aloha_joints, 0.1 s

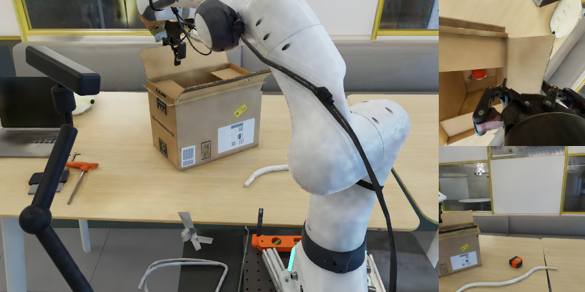R joints 44 46 -21 -65 17 130 77, 736 427 316, 33 17 -93, 75 55 37, 88. Camera -547 189 728, 86 5 -51, 5 -100 0
[0.761, 0.799, -0.363, -1.126, 0.290, 2.268, 1.350, 1.00]

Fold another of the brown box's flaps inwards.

[0.780, 0.720, -0.365, -1.235, 0.285, 2.220, 1.343, 1.00]
